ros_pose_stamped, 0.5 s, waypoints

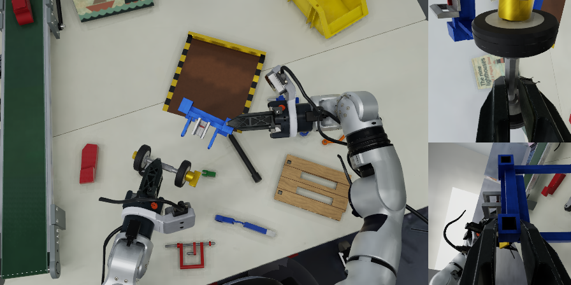R 350 -92 203, 26 96 -6, 33 -15 -93, 18. L 330 52 171, 84 -50 -22, -18 14 -97, 10. Camera 78 37 947, 32 -11 -94, -33 -94 0
right_pose: {position: {x: 0.3495, y: -0.0920, z: 0.2033}, orientation: {x: -0.726, y: -0.034, z: -0.213, w: 0.653}}
right_gripper: {position: 0.0181}
left_pose: {position: {x: 0.3305, y: 0.0521, z: 0.1710}, orientation: {x: -0.377, y: 0.685, z: -0.539, w: 0.315}}
left_gripper: {position: 0.0097}

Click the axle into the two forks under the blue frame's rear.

right_pose: {position: {x: 0.3483, y: -0.0923, z: 0.2030}, orientation: {x: -0.726, y: -0.033, z: -0.209, w: 0.654}}
right_gripper: {position: 0.0000}
left_pose: {position: {x: 0.3231, y: 0.0159, z: 0.1703}, orientation: {x: -0.306, y: 0.661, z: -0.575, w: 0.374}}
left_gripper: {position: 0.0000}
